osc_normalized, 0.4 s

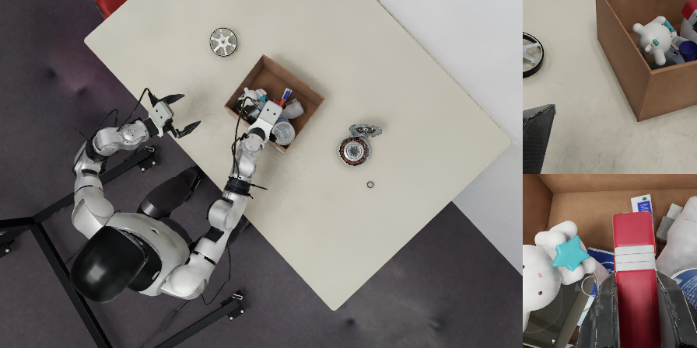R 493 -32 95, 78 16 -61, 13 -99 -10, 21. L 355 142 167, 85 -35 -39, -36 -93 3, 82. Camera 295 -150 1186, 4 3 -100, 60 -80 0

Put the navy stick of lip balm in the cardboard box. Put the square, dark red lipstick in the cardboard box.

[-0.003, 0.008, 0.005, 0.000, 0.000, 0.000, 1.00, 0.000, 0.002, 0.001, 0.000, 0.000, 0.000, -1.00]
